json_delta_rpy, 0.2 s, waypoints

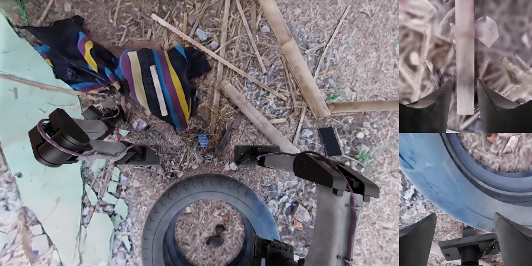R -297 -237 300, -33 7 -94, 24 97 -1, 73. L 208 432 17, 59 8 -80, 12 -99 0, 32. Camera 53 3 854, 7 -1 -100, 0 -100 1

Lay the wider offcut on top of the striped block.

{"right": {"position": {"x": -0.2, "y": 0.1, "z": 0.1}, "rotation": {"roll": 0.1, "pitch": 0.0, "yaw": 0.1}, "grip": 0.83}, "left": {"position": {"x": -1.4, "y": -1.5, "z": -3.3}, "rotation": {"roll": -0.5, "pitch": 0.5, "yaw": 0.0}, "grip": 0.36}}
